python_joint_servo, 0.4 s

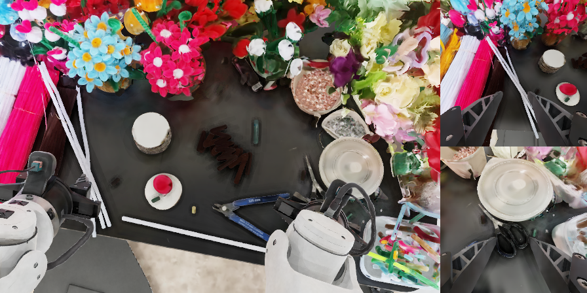R joints -102 -95 80 -69 22 25 -29, 299 -150 12, 42 -14 -90, -31 -95 1, 59. L joints 116 -56 -66 -95 -43 19 25, 269 248 84, 55 0 -84, 0 -100 0, 45. Camera 108 -21 1059, 25 5 -97, 18 -98 0
right.servo_j([-1.776, -1.654, 1.402, -1.213, 0.379, 0.429, -0.510])
right.gripper.move(0.059)
left.servo_j([2.020, -0.972, -1.154, -1.662, -0.750, 0.330, 0.438])
left.gripper.move(0.045)

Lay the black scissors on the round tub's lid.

right.servo_j([-1.791, -1.659, 1.399, -1.237, 0.375, 0.437, -0.518])
right.gripper.move(0.048)
